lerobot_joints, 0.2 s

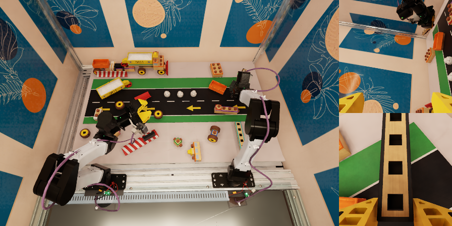R joints -8 110 69 -3 9 20, 496 -403 76, 68 -26 -69, -47 -87 -13, 31. L joints -20 66 19 53 40 78, 267 94 236, 49 -87 8, -9 -14 -99, 65. Camera -166 -1 943, 50 -1 -87, -1 -100 0
{"right_j1.pos": -8.0, "right_j2.pos": 109.7, "right_j3.pos": 69.0, "right_j4.pos": -2.9, "right_j5.pos": 9.2, "right_j6.pos": 19.7, "right_grip.pos": 33, "left_j1.pos": -20.5, "left_j2.pos": 66.1, "left_j3.pos": 19.2, "left_j4.pos": 53.2, "left_j5.pos": 40.4, "left_j6.pos": 77.5, "left_grip.pos": 70}

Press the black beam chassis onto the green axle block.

{"right_j1.pos": -5.1, "right_j2.pos": 102.4, "right_j3.pos": 63.7, "right_j4.pos": -2.4, "right_j5.pos": 3.5, "right_j6.pos": 26.3, "right_grip.pos": 0, "left_j1.pos": -17.9, "left_j2.pos": 61.1, "left_j3.pos": 19.1, "left_j4.pos": 46.0, "left_j5.pos": 40.4, "left_j6.pos": 77.3, "left_grip.pos": 71}
